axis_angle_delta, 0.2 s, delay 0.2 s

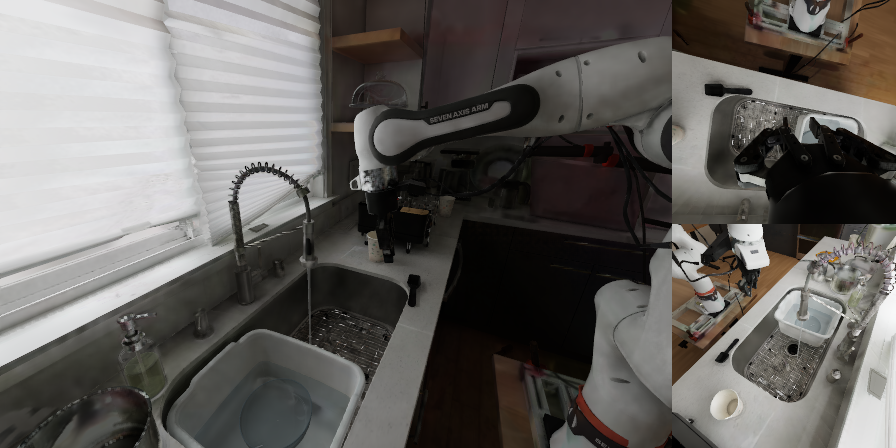R 466 -62 231, -22 7 -97, -16 98 11, 40. Camera 328 534 548, 40 -84 -36, -90 -43 0

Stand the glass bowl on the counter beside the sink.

position: 4.2 12.0 -7.0; rotation: -0.13 -0.93 0.34 4.8; gripper: 4.0
